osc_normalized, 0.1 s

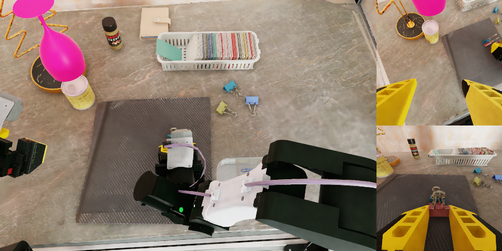R 259 7 40, 92 6 -39, 5 -100 -3, 32. L 235 304 166, 52 -25 -82, -42 -91 1, 80. Camera -21 -11 703, 45 -1 -89, -5 -100 -1

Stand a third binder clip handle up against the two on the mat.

[0.002, 0.001, -0.012, 0.000, 0.005, 0.001, 0.43, 0.000, 0.000, 0.000, 0.000, 0.000, 0.000, -0.71]
